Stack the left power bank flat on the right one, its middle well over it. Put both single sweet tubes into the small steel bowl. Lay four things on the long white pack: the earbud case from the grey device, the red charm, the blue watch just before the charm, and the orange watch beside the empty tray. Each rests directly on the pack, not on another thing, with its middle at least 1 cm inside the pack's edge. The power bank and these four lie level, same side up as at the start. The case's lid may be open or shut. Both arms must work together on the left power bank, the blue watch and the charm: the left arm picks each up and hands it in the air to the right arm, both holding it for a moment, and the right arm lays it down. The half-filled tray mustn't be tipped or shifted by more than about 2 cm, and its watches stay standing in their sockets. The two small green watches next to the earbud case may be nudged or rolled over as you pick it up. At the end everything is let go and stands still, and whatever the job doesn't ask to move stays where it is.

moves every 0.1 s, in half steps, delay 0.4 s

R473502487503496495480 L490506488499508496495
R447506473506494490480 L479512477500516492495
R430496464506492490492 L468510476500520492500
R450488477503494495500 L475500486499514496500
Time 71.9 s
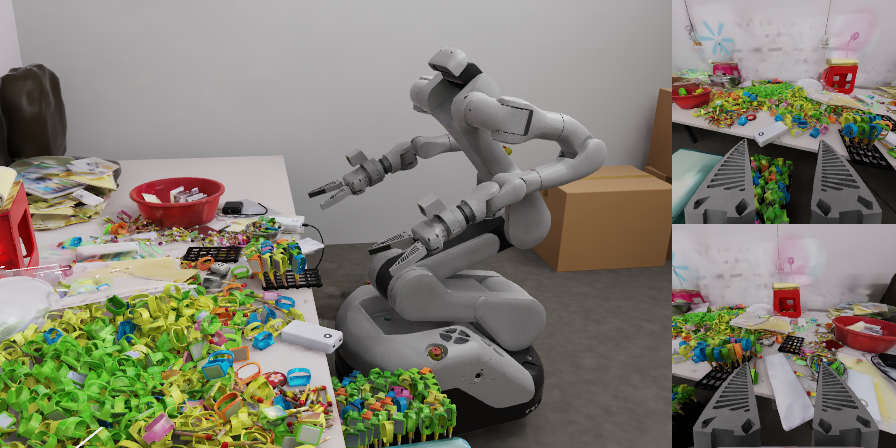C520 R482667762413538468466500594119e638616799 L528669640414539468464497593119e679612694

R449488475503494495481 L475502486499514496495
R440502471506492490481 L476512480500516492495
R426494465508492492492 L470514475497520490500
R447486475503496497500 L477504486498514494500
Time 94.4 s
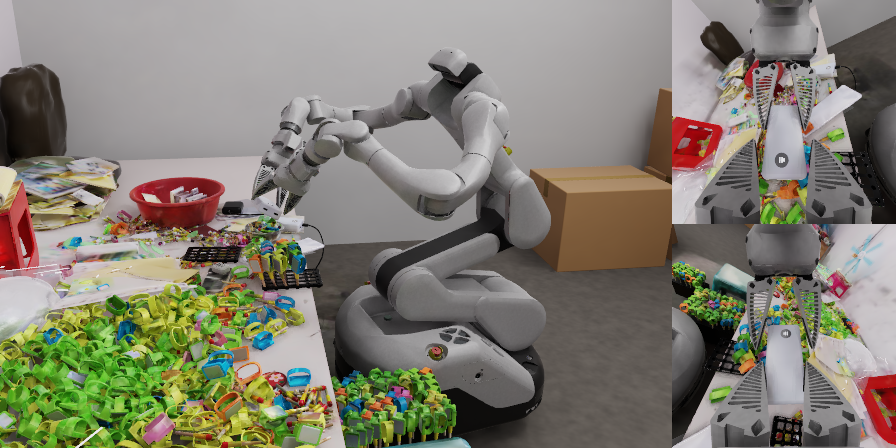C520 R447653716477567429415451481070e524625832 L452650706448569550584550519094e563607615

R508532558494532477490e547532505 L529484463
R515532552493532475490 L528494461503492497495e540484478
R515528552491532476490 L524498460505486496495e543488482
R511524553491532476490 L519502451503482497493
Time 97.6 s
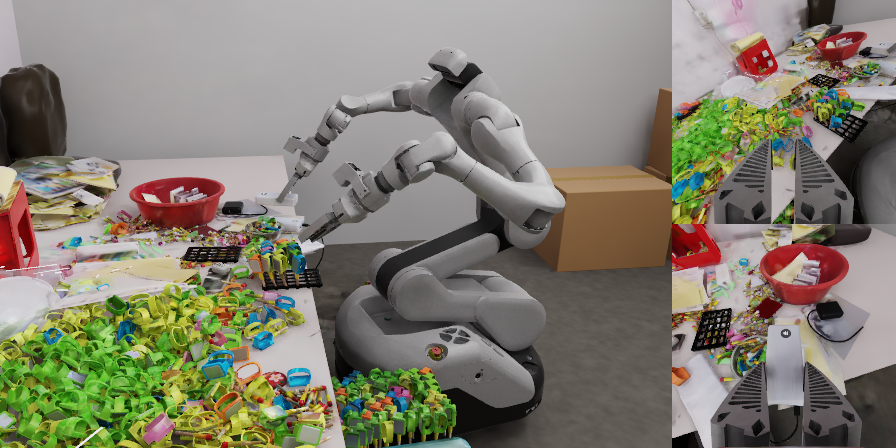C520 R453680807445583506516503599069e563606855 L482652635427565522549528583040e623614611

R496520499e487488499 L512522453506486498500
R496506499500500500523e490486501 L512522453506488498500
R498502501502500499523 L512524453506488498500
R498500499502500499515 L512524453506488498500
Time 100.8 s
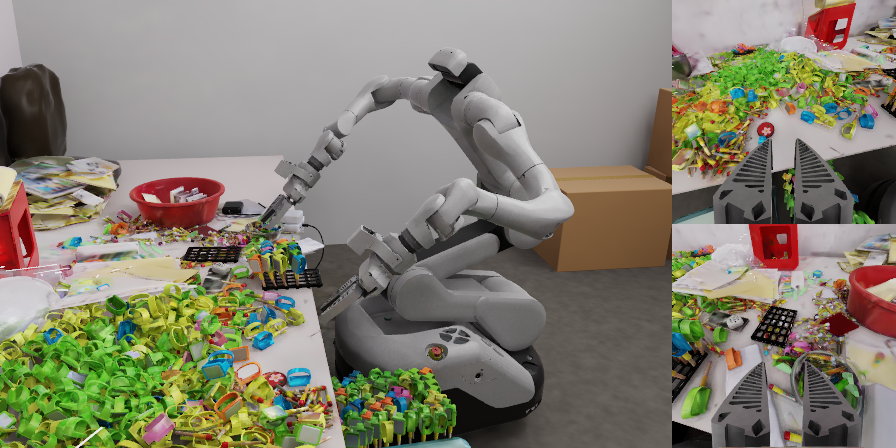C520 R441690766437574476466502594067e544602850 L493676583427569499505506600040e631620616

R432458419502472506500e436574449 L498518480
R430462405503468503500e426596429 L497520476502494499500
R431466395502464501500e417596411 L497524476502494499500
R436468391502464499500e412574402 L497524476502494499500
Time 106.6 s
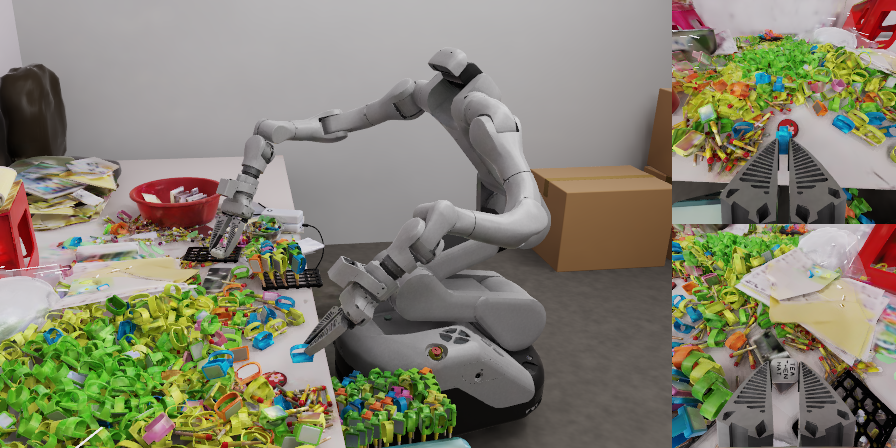C520 R412691710467581452418500557050e500623802 L484689566430570489484500599016e616626615

hold
hold
hold
R524498518 L499492519498504501500
R546496539 L496484538497510503500
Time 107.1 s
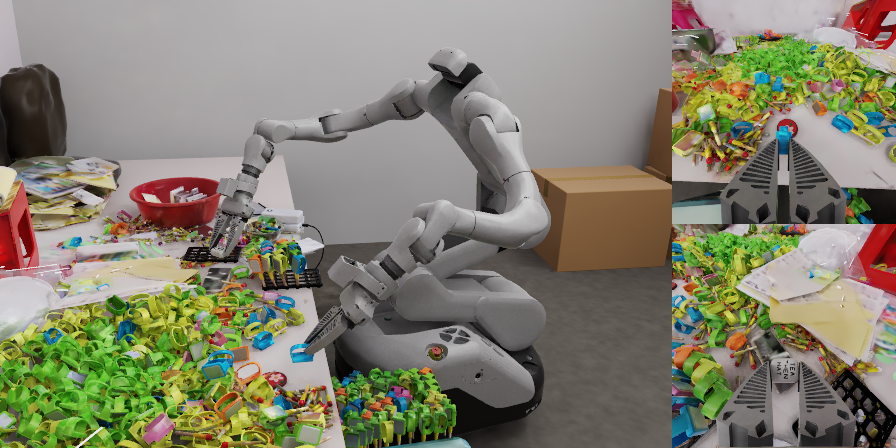C520 R412691710467581452418500557050e500623803 L484689567430571489484500599016e617626615

R561508556 L496482545495512504500
R564514559 L496484545494514502500
R564514557 L496482547496514501500
R564516557 L496480545497512503500
R561516556 L496480545495512504500
R561516556 L496482547494514502500
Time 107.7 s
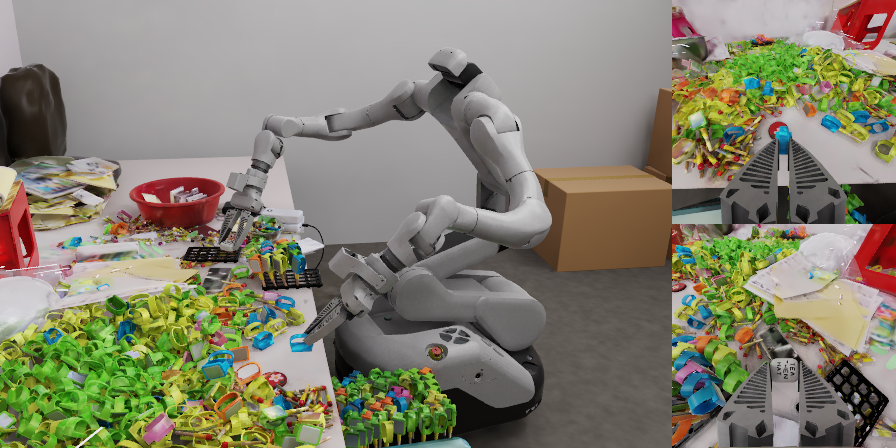C520 R419688716466580451418500557050e505623812 L484685574428569492491502600016e619626615

R561514556 L496482547494514502500
R561518556 L493480543495512504500
R561522556 L494482545497512503500
R564524557503500497500 L496480547497512503500e513484496
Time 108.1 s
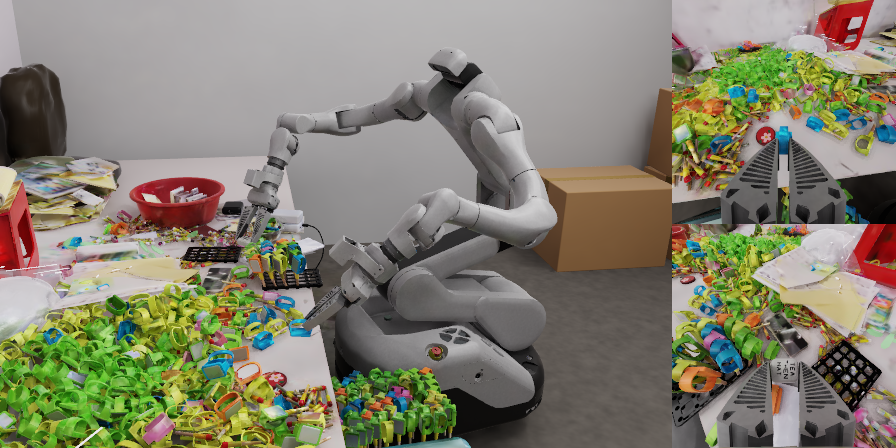C520 R431688726466580451418500557050e513622825 L483682583427568497500505600016e622625616

R559536554e551458548 L496476551495514504500e513482496
R553548549e549464540 L494476554492516502500
R555560534505500495500 L495482541494512502500
R536562519505500495500 L494480545495514504500
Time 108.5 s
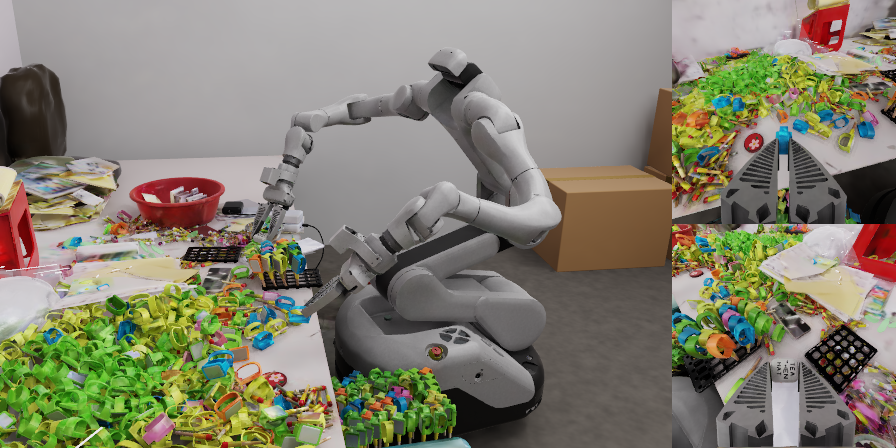C520 R442689736466580451418500557050e522614837 L482678593425567501509508599016e624624616

R509554504 L492478560495518504500
R506540500e518552491 L494484539495512504500
R508522498e518548491 L495484541495512504500
R519532503 L491480557495516504500
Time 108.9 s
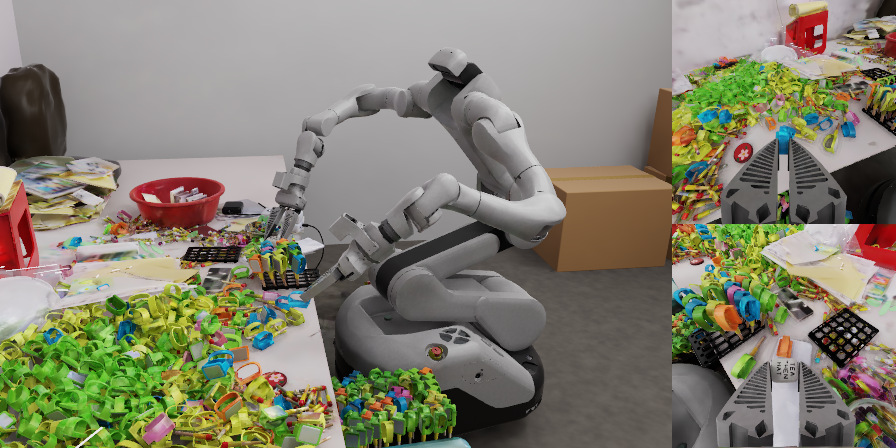C520 R450696743466581453418499557050e530610844 L481673604425565507519512597016e626621615

R517526501 L492484538494510502500
R506510500499500498514 L490482540495510504500
R505508503499500498513e516534491 L488478555493516504500
R505508503500500500508e518544489 L486476568493520504500
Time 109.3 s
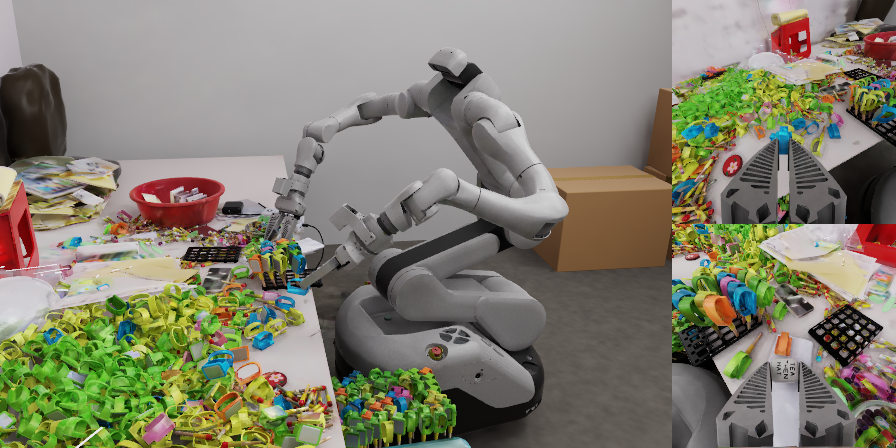C520 R450701743466581453418499557050e532616843 L480670613424564512527515595016e626620614

R517518501 L483472567493520504500
R516514500 L488480539495512504500
R504504501 L486480539495512504500
Re512536484 L485480556493518504500
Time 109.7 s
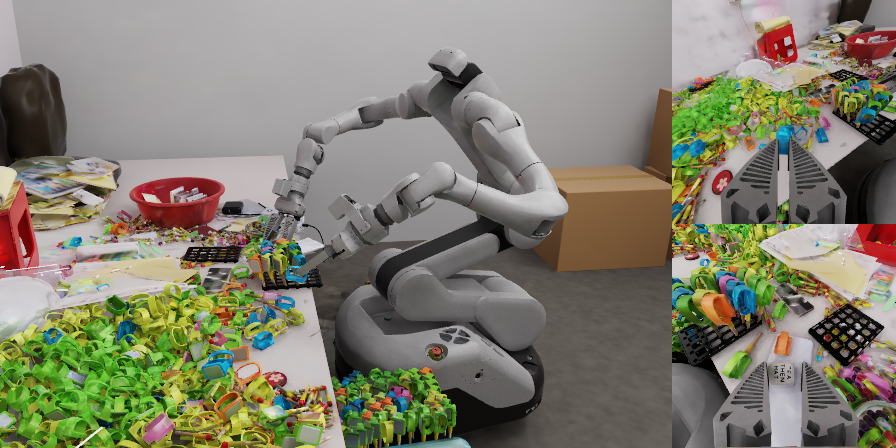C520 R449701743465581452418499557061e533619842 L479666623425563517536519591016e625618613

R502472508e514528490 L482474561491520507500
R522452511 L482476555491520507500
R516454512 L484482538493514506500
R512458507505492503500e501496502 L482480540493516506500
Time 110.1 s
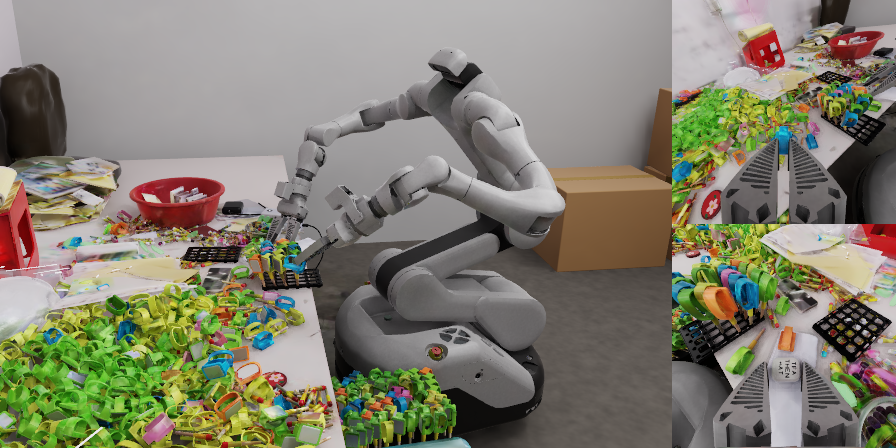C520 R450702743465581453418498557061e535622841 L476663636426563524547524585016e622616611

R508442498505484509500e496494501 L480480555491520505500
R501434483504478515500 L475474559490524507500
R504444476505472519500 L471470558490524509500
R498440469506470521500 L470472556490522509500
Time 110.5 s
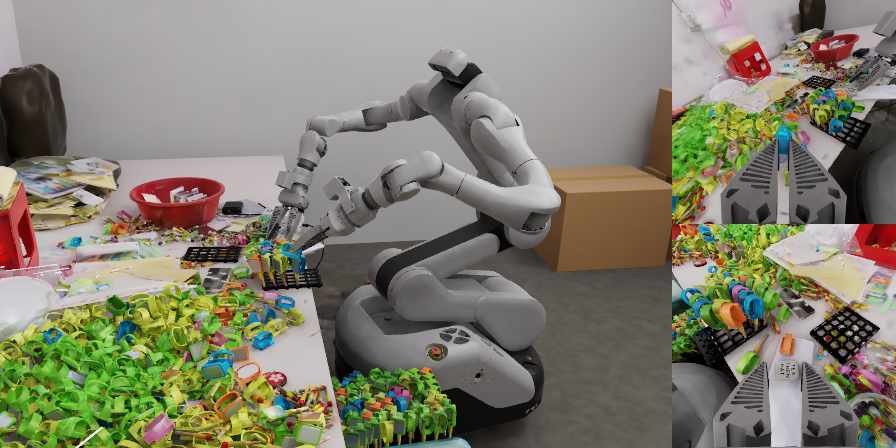C520 R453693744467581452417500556061e536622841 L474661645427562529555528578016e619613610

R499442467506470521500e489492497 L468470557490522509500
R495438466505470524500e488504493 L466470557490522509500
R497436461502472520500 L464468556490522509500
R496434462504472522495 L465468560492522508500
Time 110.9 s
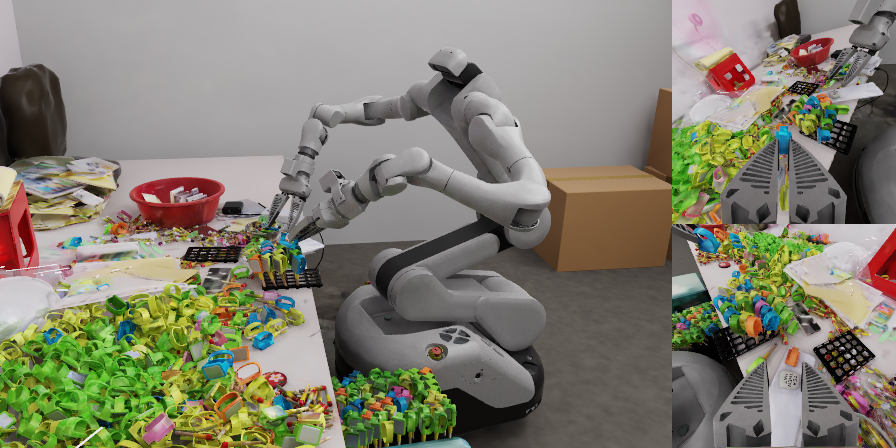C520 R455682739468579448409490541061e534617843 L471659659431562538567533567016e611611608

R492436465505470524495e479488493 L463468560492522508500
R490432463505470524490e478500488 L463470562492522508500
R494434456502472522490 L463468562493524510500
R487426454503472524490 L465470562493522510500
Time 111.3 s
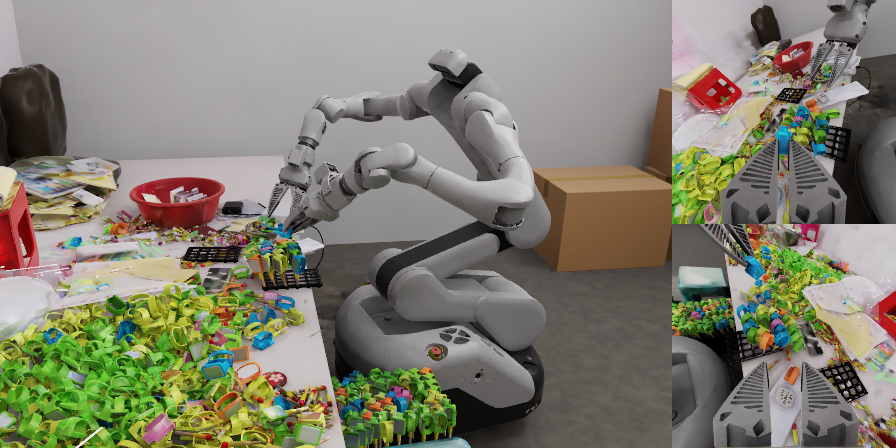C520 R456671731469576443405476520060e531614843 L467657672437563545576539552016e600610606

R486430456502476522492 L468474557494520508500
R480434466501484518495e471530471 L476478540495514505500
R483446469500488515500e471546464 L481480528495510505500
R491460467498492509500 L484488525497508505500
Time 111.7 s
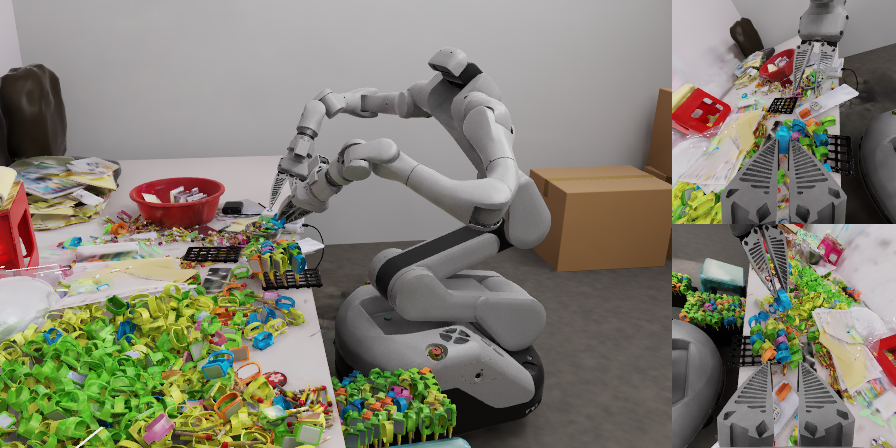C520 R458661722473574439407464498046e526611841 L462654685442563552582544537016e588610607

R490462472498494507500 L485490521497508503500
R486464479498496509500 L490492517497506503500
R485470483500498508500e484524473 L489490513499504502500
R490476486500498506500e486528473 L493496512499504502500
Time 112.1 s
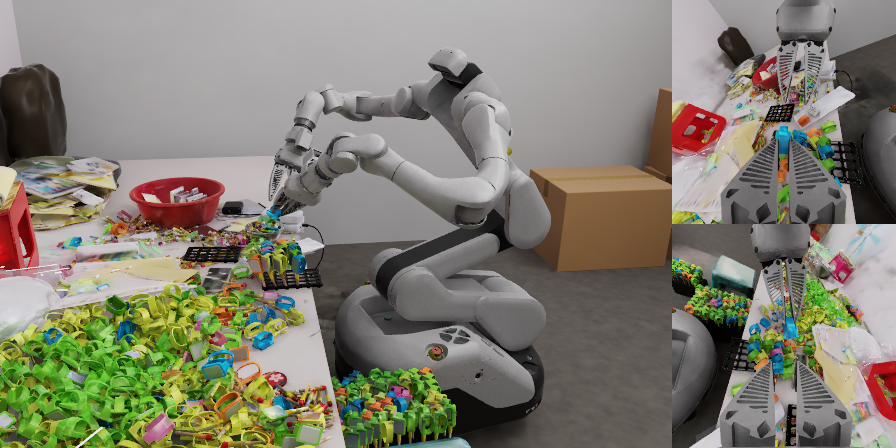C520 R457653716474573437412455485040e521613837 L458651692445563555583548528016e580610609

R494480485 L492496508
R492482492499498502500 L494496508499504502500
R490484494 L494496508
R488482493499500504500 L493496506
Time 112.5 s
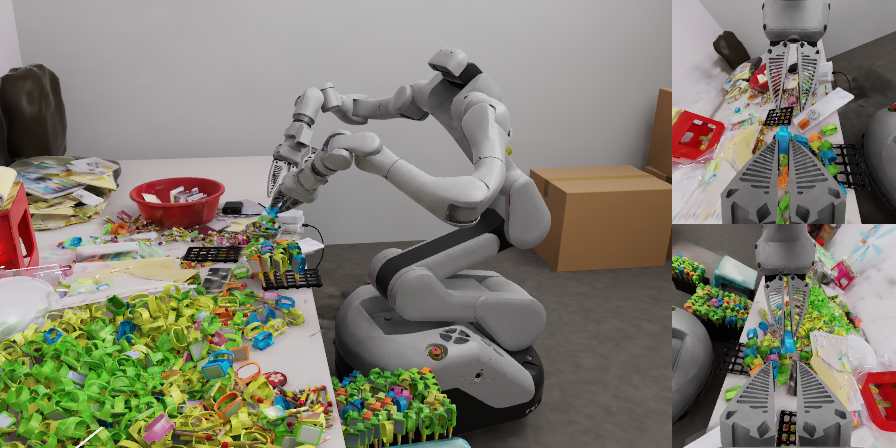C520 R457648711474572436415452481040e517616833 L457650696447564556584549524016e577610610

R490482493e493516483 L493498506498502501500
R488484495499500504500e493518483 L495500504
R491486496 L494496502
R489486499 L496498501
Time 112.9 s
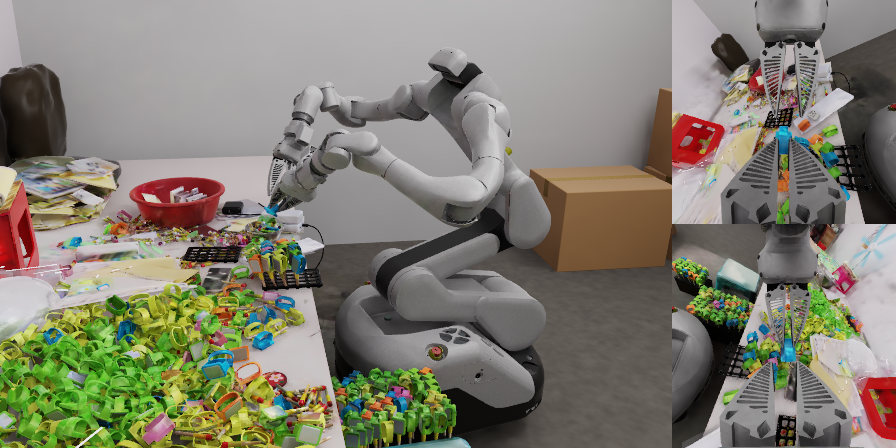C520 R457647710475572436415452479040e516617831 L456650697448564557584549522016e575610610

R490490501
R488490501
R488490503
R492494502
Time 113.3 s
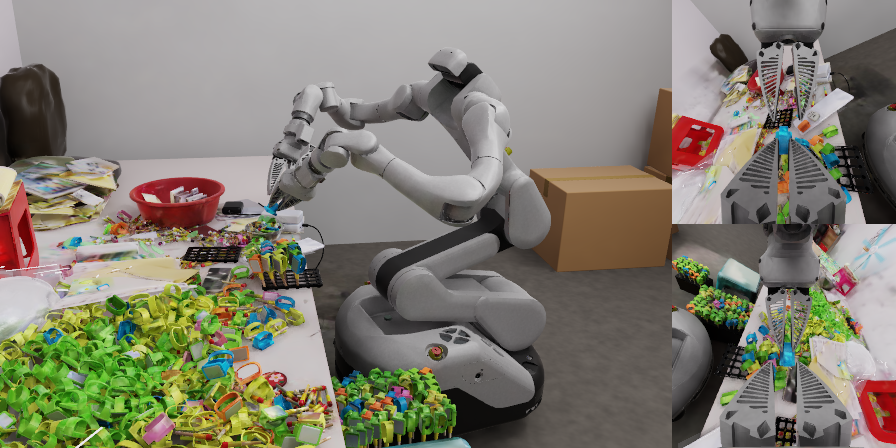C520 R457646709475572435416451477040e515618829 L456650698448564557584549521016e574609610

R496500501
hold
hold
hold
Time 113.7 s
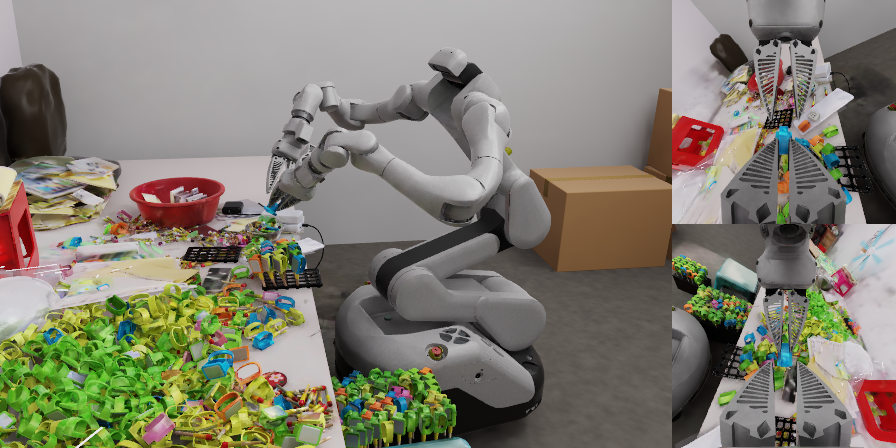C520 R456645709474572435416450478040e515619829 L456650698448564557584550521016e574609610

R496506493498502499500
R496512485496504499500
R497516482496504499500
R503516487
R501512489
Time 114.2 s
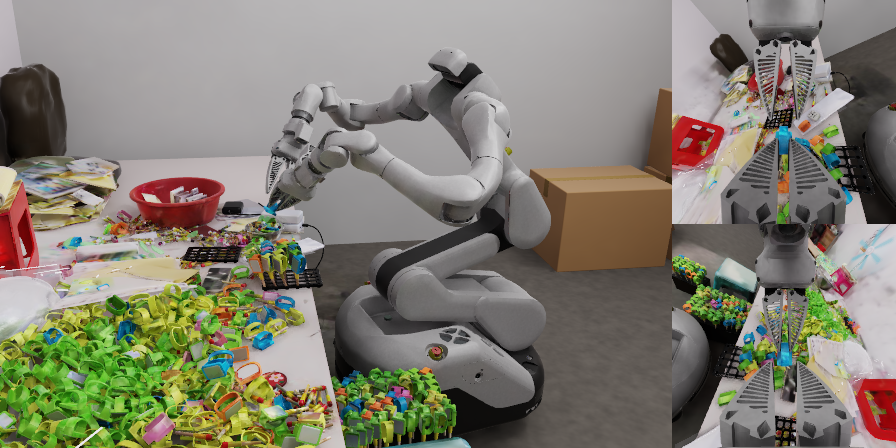C520 R456645708474571435416450479040e515619828 L456650698448564557584550521016e574609610

R499512490
R495508491
R493506491
R495506491
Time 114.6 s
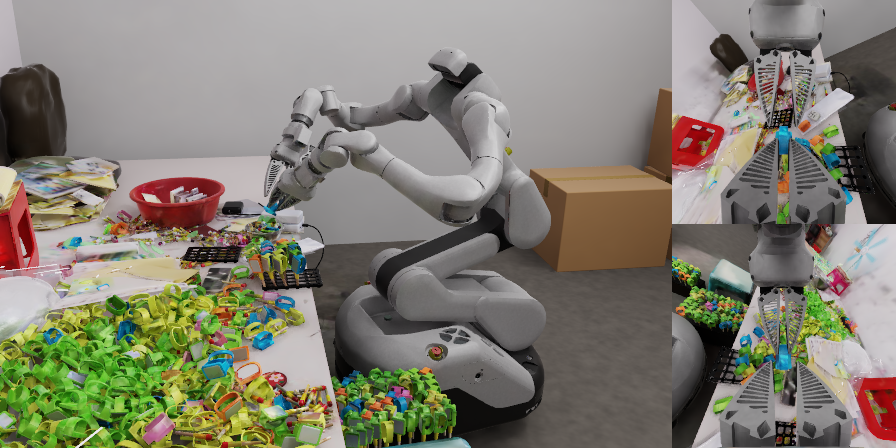C520 R455647706473570434415450482040e515622827 L456650698448564557584550521016e574609610

R495504491
R496502495500500500495
R497500497500502500495
R499500498500502500492
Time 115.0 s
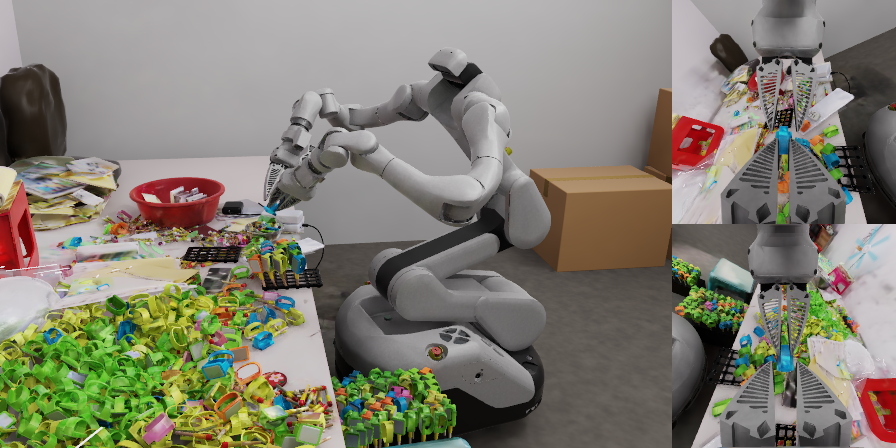C520 R454650704473570434415450482040e515623826 L456650698448564557584550521016e574609610

R501498498500500500492
R501498498500498500492
R501500498500498500492
R501502498500500500492
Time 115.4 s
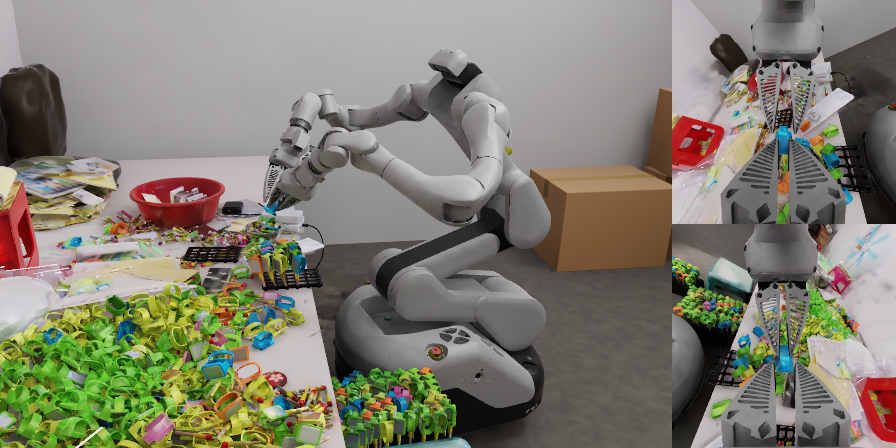C520 R454650704473570434415450482033e514623825 L456650698448564557584550521016e574609610

R502500499500500500492
R500498500500500500492
R502500499500500500493
R502500499500500500495
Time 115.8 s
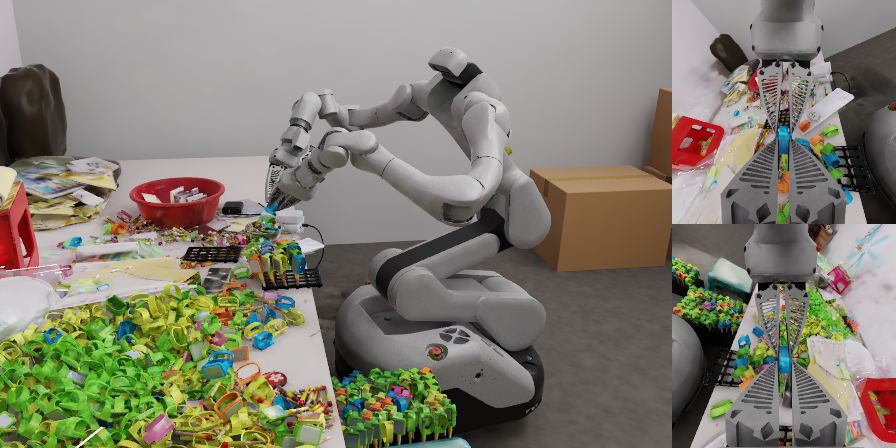C520 R454650704473570434415450482018e514623825 L456650698448564557584550521016e574609610

R502500499500500500495
R502500499500500500506
hold
hold
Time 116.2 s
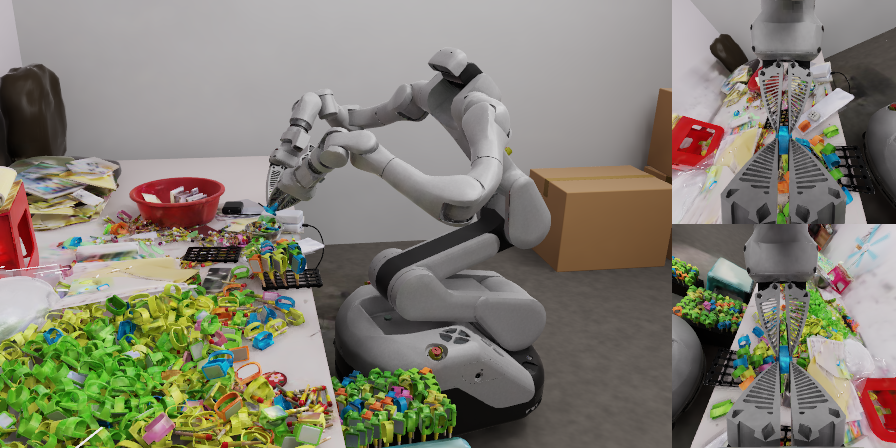C520 R454650704472570434415450482016e514623825 L456650698448564557584550521016e574609610

hold
L500500500500502500522
L500500500500502500522
L501500502500500500514
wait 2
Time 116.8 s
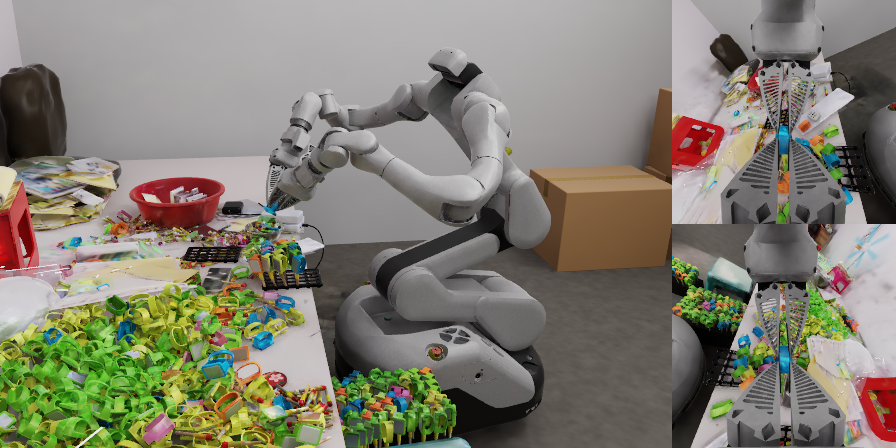C520 R454650704472570434415450482016e514623825 L455650698448564557584550521020e574609610

hold
hold
R492504529 L513484486
R483506559 L527470472
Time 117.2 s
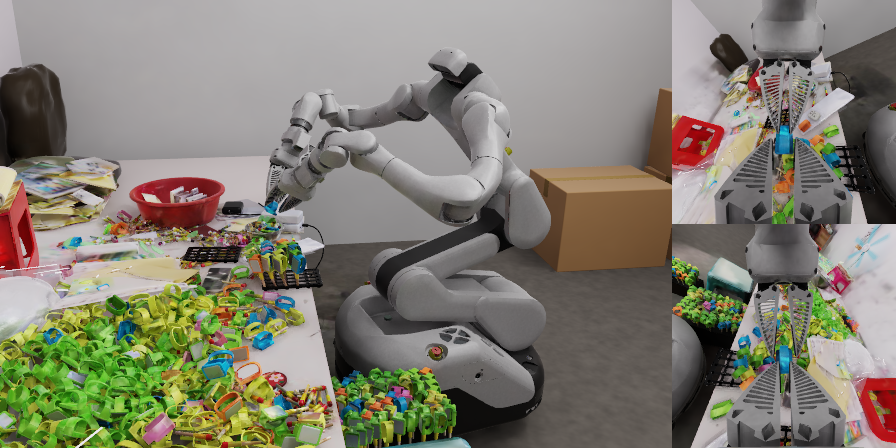C520 R454650704472570434415450482016e514623825 L455650698448564557584550521037e574609610

R485516552 L523476473
R489530549504508491500 L526484468
R483528557502516485500 L534476457
R477538560505526480500e512516497 L535484453504494501505
R481550557506530476500e500524485 L529494455508486500505e570484484
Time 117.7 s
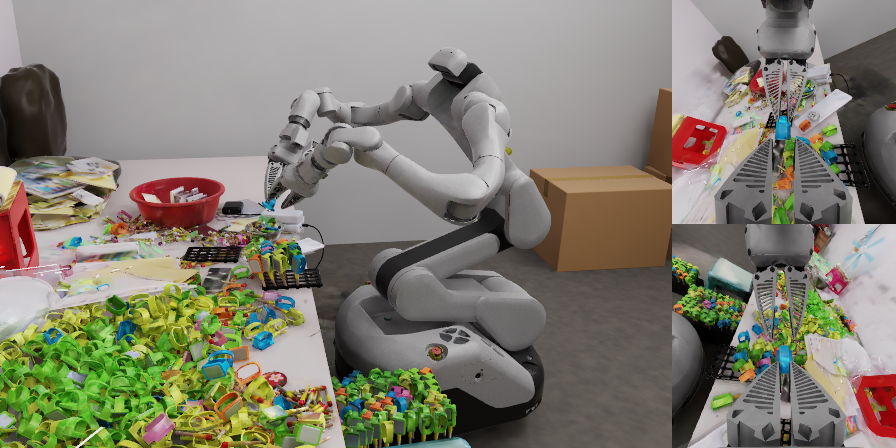C520 R452650711472570434415450482016e518622830 L458645694448564557584550521037e579607608

R478542548501532475500 L529510456508480500507e571486488
R474538549503532474500 L525512449508478500505
R478538546503532474500 L528524453510480497507
R476534542504532476500 L528528453510480497505
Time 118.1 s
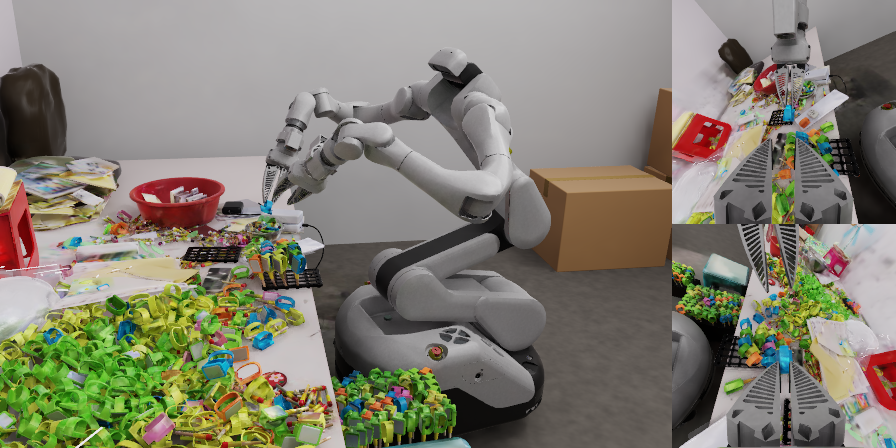C520 R449657722473575440408462495016e520622831 L464640686444561557582550526040e588605606

R480538539502532477500 L529530455510480497507
R477534536502532479500 L529532456510480497506
R482534526500526485500 L526530468509486495506e551524513
R486524516498522494500 L526530480507490496500e535534513
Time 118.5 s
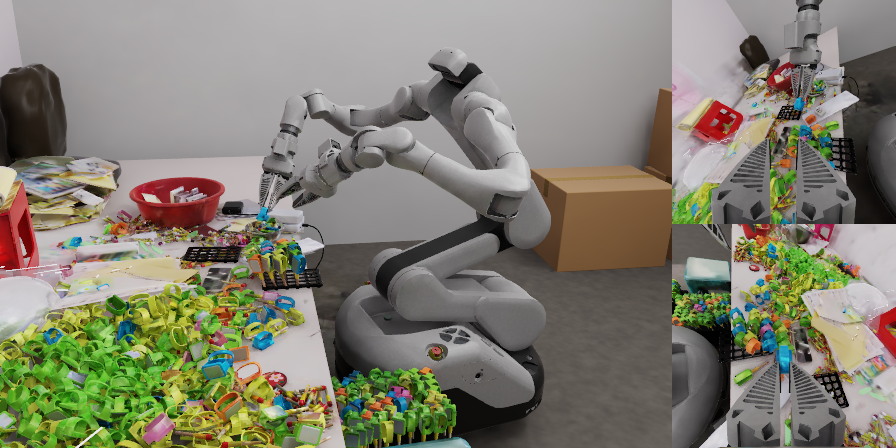C520 R445665730474581447403478513016e518624828 L466639677436556552576550540047e601603605

R492526517496520495500 L518520483508490498500
R496530516496520495500 L515518481506490498500
R486540525498530494500e505478524 L517516470508486498507
R480546533498538494500 L520516461510482499507
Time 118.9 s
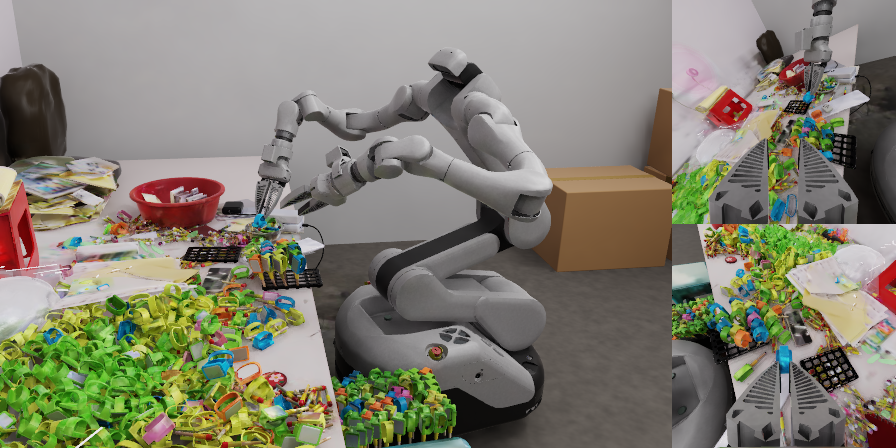C520 R441672737475584453406489532016e516627824 L470642668429553547570548552054e613604606

R483544530500534494500 L520522469510484499506
R490536524501528496500 L519524478508488498500
R492528517499522496500 L512516478508490498500
R495526512499520496500 L510510476506490498500
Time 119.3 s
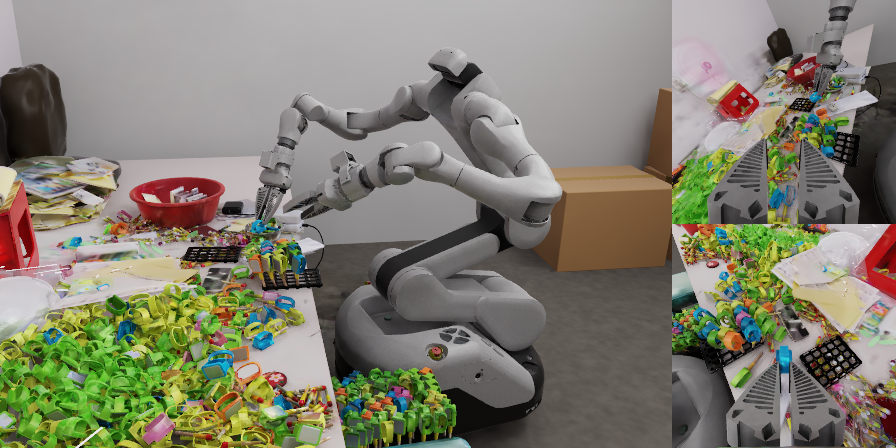C520 R440678738471584454412495547016e517627826 L472643662424550542565547560059e620608608

R495544512499520496500e515514502 L511512466508484500507
R494558514499518496500 L515514456509480502507e539538528
R497568511499510496500 L516522452511480501509
R503570503 L516522452513480501506
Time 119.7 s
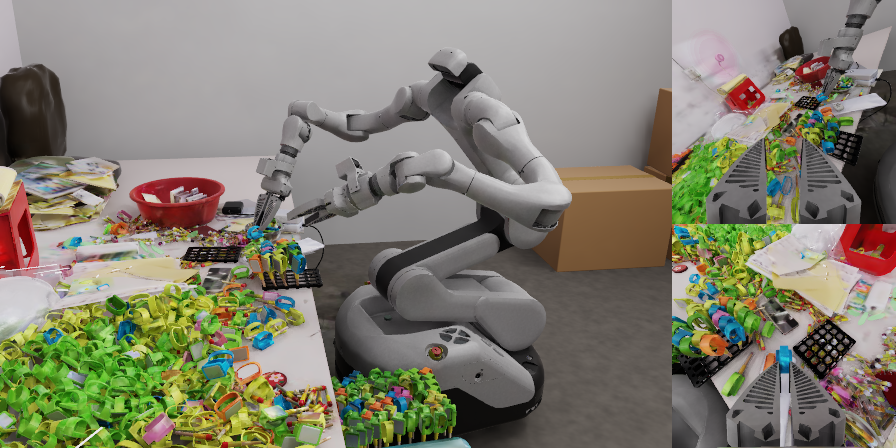C520 R438684742465584460422498563016e519628826 L475645657421548538559543568063e627613612

R503550503e510486522 L513520451513478501507
R501530504e503476524 L513522449511478501505
R488502510501502504515 L512522445511478501500
R489496505501502504515 L510524441511480501500
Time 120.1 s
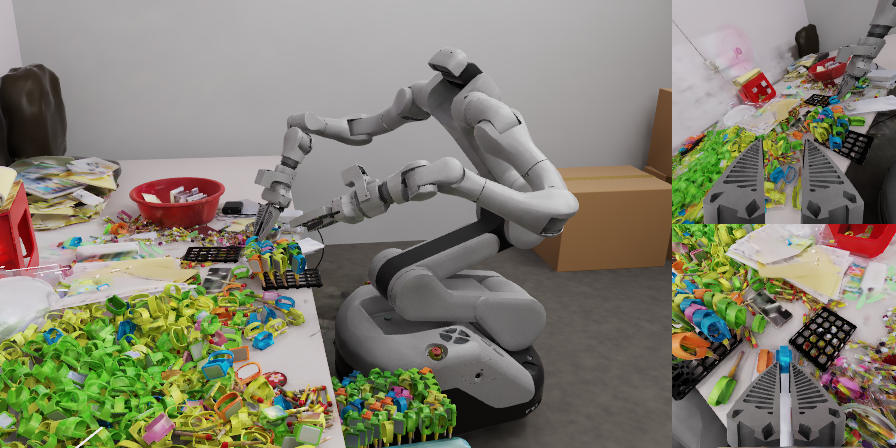C520 R437696743463585462429500570015e522631827 L478648647415544529548539579073e634620617

R498500501500500500510 L509526435511480501500
Re494482510 L506526432511478501500
Re493478512 L504526432511478501500
R488492508 L504528432511480501500
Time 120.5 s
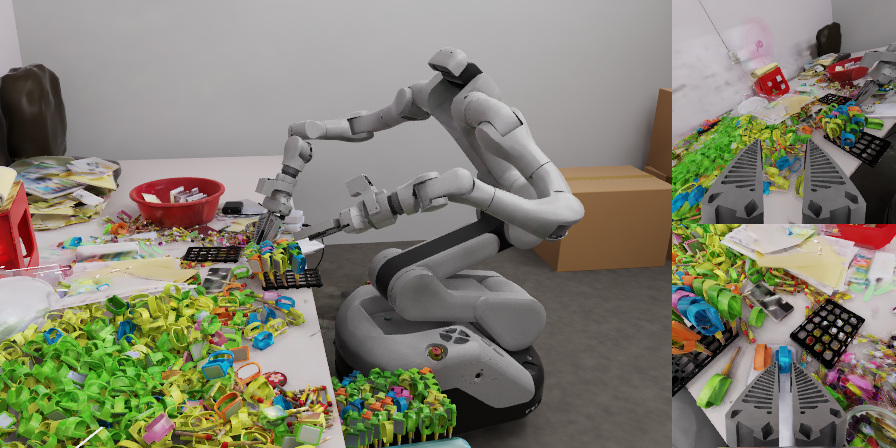C520 R438700744463585462429500570024e523629829 L479651637412542521536534587077e639625622

R504470507 L503528437509482502500
R512442513 L500524442507482502500
R513452517 L499520461507488502500
R515468525506490498500 L498520455507486502500
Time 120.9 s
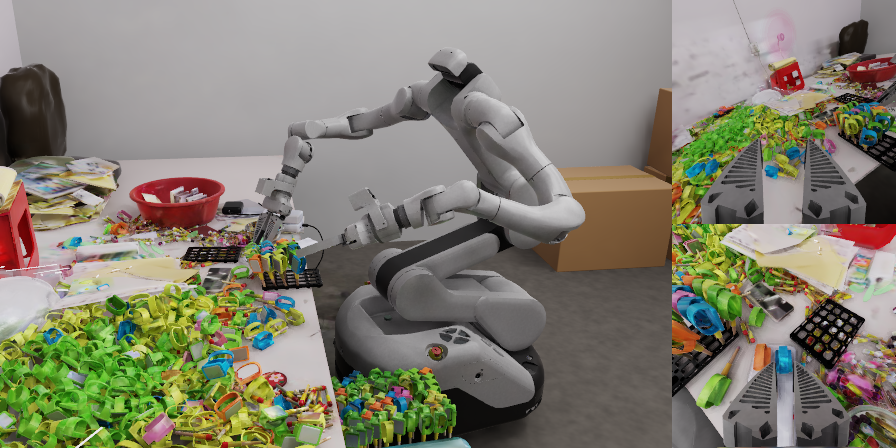C520 R438700744463585462429501570030e523626831 L480656625409540511523527593077e642629627

R517470531510480497500 L496524443509482502500
R507468533512474499500 L495528437509482502500
R509480531513468496500 L495530437509482502500
R509486531513466496500 L495528437509482504500
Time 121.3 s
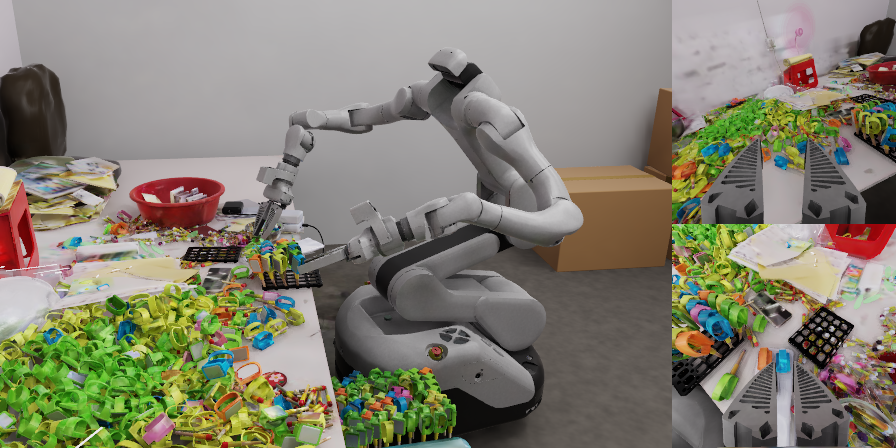C520 R439691745464585461428501569030e522622833 L480661614408538503513523597077e642632630

R503484532512468499500 L495528437509480504500
R503490534510468499500 L495530437509480504500
R506498536512466499500 L493532440511482501500
R508504535512466497500 L493534440509482502500
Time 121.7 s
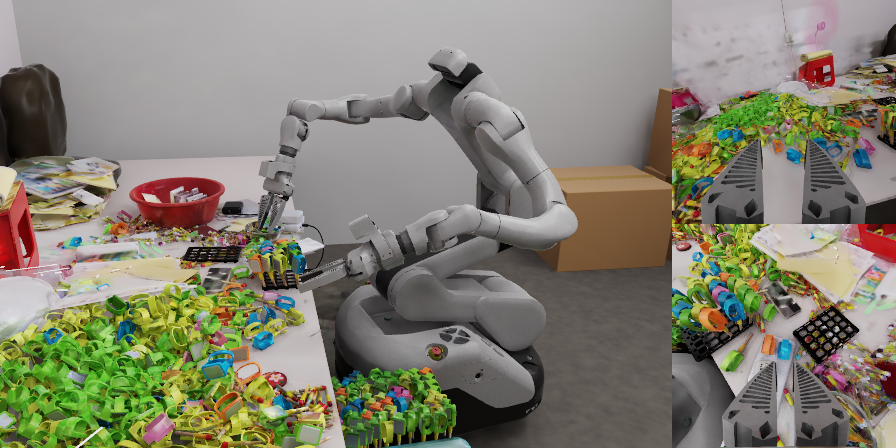C520 R443687751474589462415498553030e519614835 L479667602407537494500517599077e640636632

R506506527510466497500 L494536443509480504500
R506512527512466497500 L493540446509482504500
R508516527511466495500 L492544448509486502500
R508516523509468495500 L493540452507488502500
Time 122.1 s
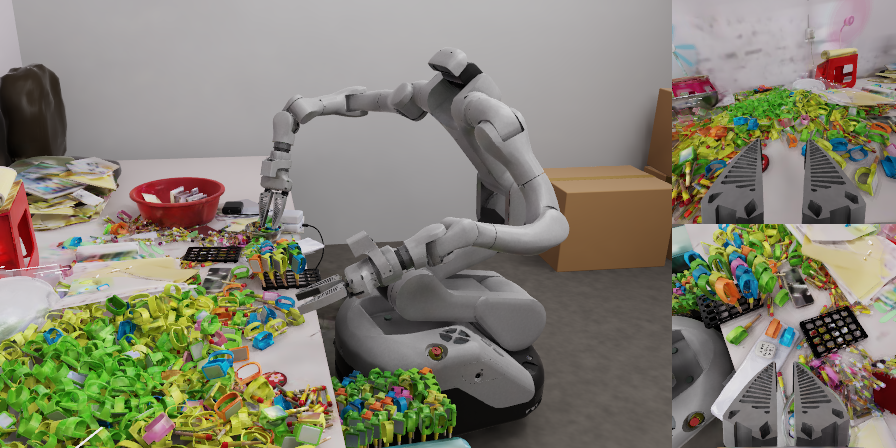C520 R445688759486593466404496528030e518609837 L478675588409537482485510598077e636641635

R508516523508472498500 L495534460505488503500
R510516520507478496500 L496528470502490501500
R511510516505488496500 L495516483
R510510512503490497500 L496512487502496501500
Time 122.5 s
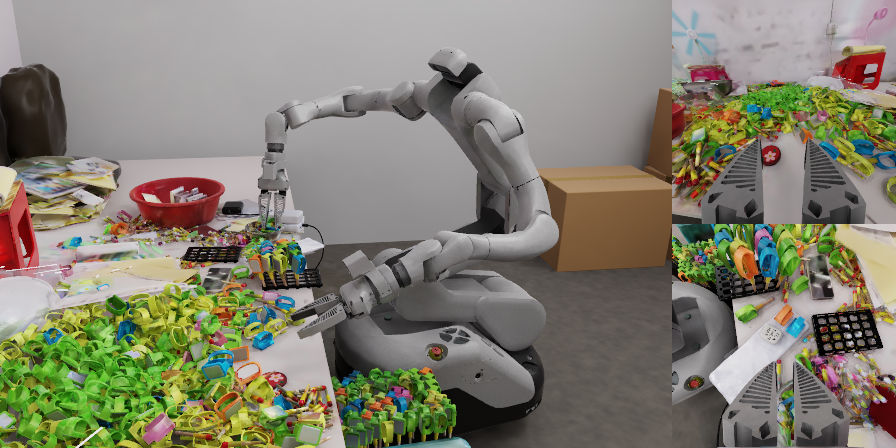C520 R445691764496596472400497504030e516609835 L477684578410537475475504597077e631645637

R511514516505486496500 L498514484
R511514518505488496500 L498516486502496501500
R510510514503490497500 L497512488
R510510514503492497500 L497510490502496499500
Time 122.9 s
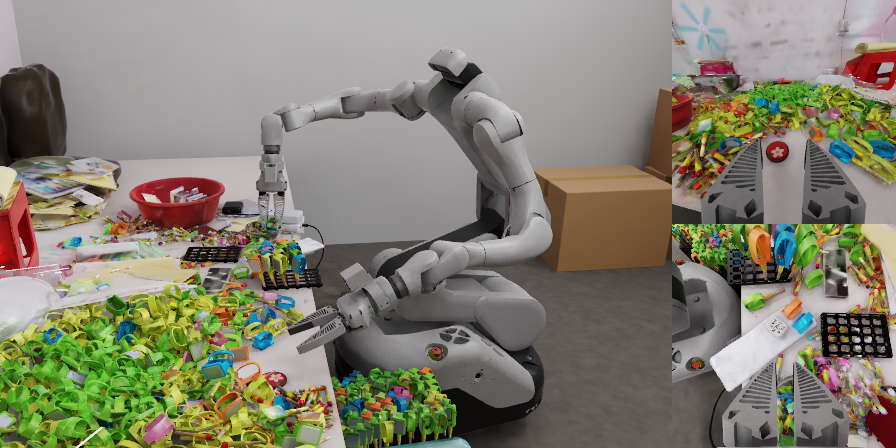C520 R446693766499597475400498494030e515610834 L477688575411537472470502595077e629647637

R508510514503492497500 L498508492
R508510514501492498500 L498508494
R510508514501494498500 L500508492502498499500
R511510516503494497500 L498508492
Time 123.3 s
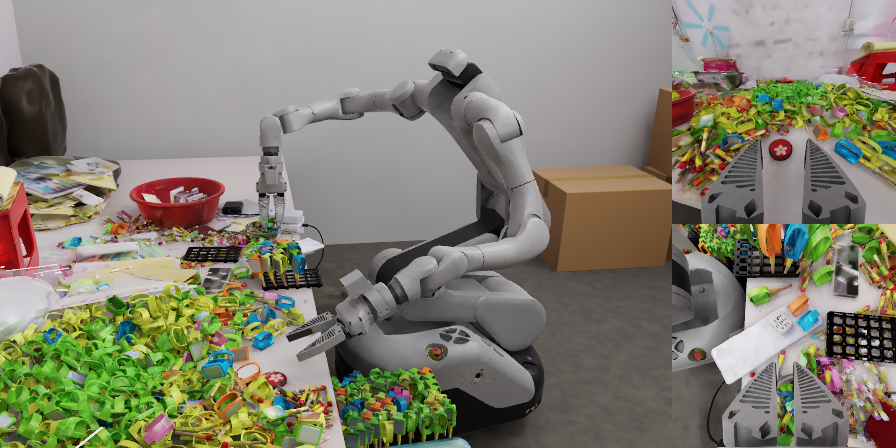C520 R447694767501597477401499487030e515610833 L476691572412537470468501595077e627648638

R511510516503494497500 L498506494
R509506510e500484506
R509506510e500482508
R500494506
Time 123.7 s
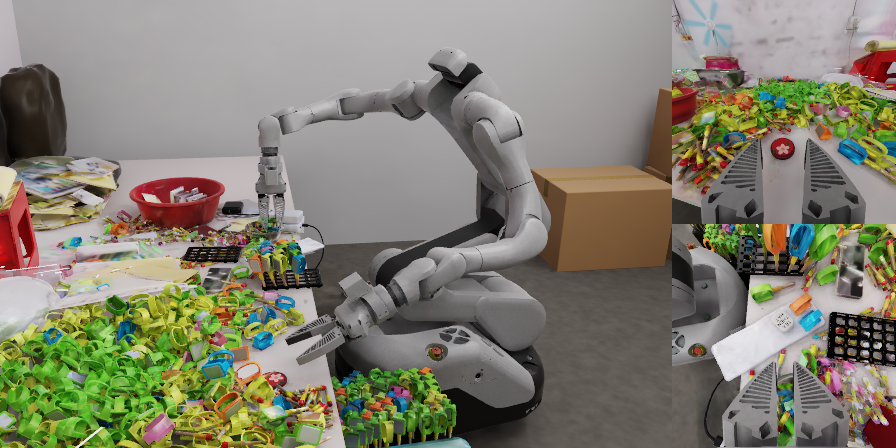C520 R447695768503598478401499483030e514610833 L476693571413537469467500594077e626648638

R504498507
R507502504
R507502502
R505502503
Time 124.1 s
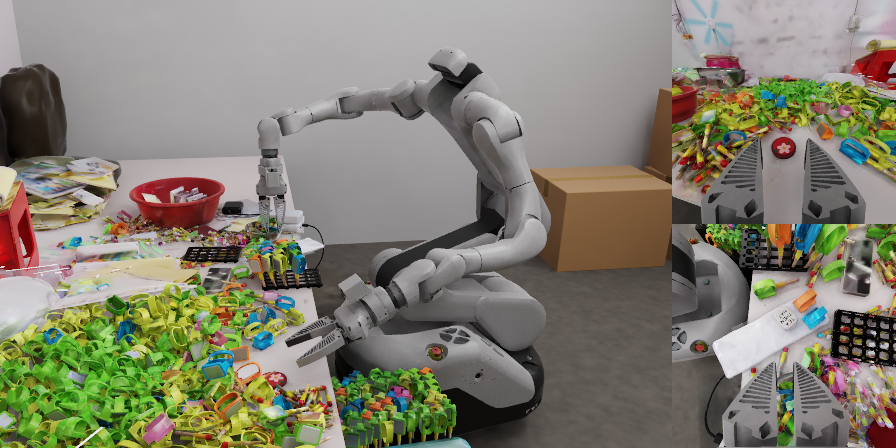C520 R447696769503598479402500482030e514609833 L476693570413538469466500594077e625648637

hold
hold
hold
hold
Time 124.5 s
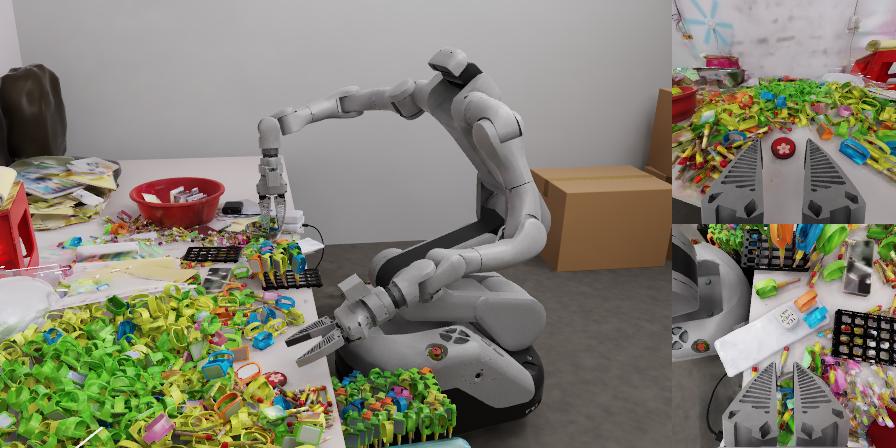C520 R448696769504598479402500481030e514608834 L476693570413538469467500594077e625648637

R501516498 L488516495500498500500
R500530494 L476532490
R504540493 L470538488
R504542493 L467536486
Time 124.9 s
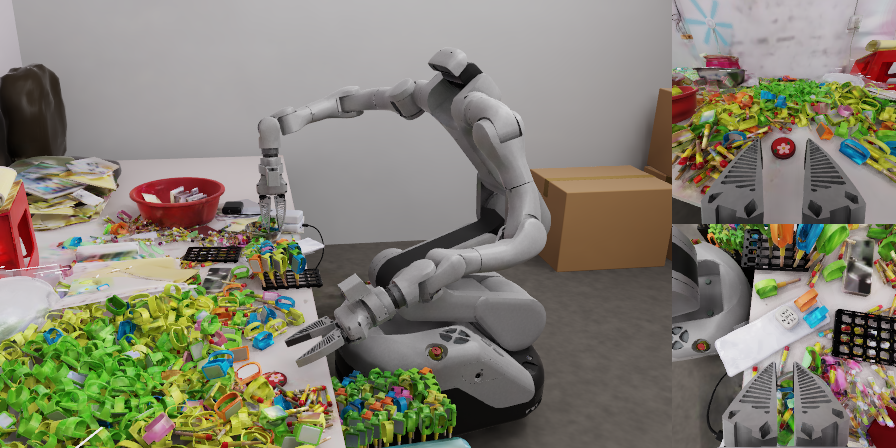C520 R448696769504598479402500481030e514609834 L476693570413537469467500594077e624648637

R503538495 L470530490
R503532497 L474524491501498502500
R503526497 L479518493
R502524499 L482518495
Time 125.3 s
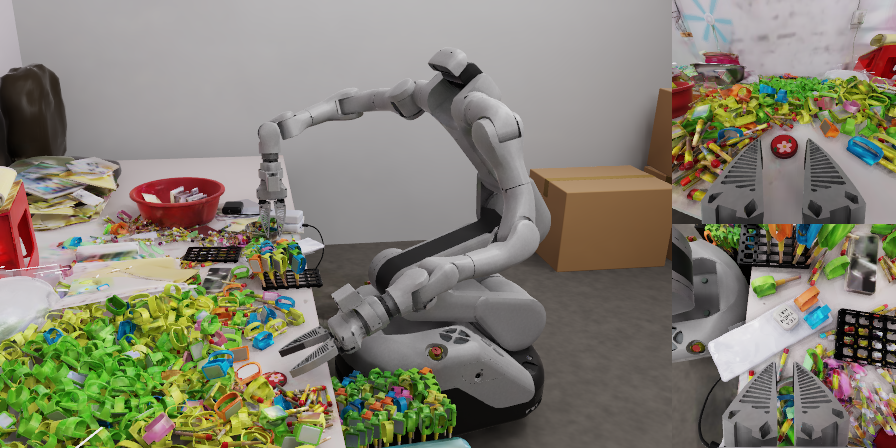C520 R448702768504598479402500481030e514610833 L471701568413538468466500594077e619649636

R500518500 L486512496
R501514502e496492499 L489508499
R501510502502502499495e496490501 L494504502500500500495
R500500500500500500495 L500500500500500500495
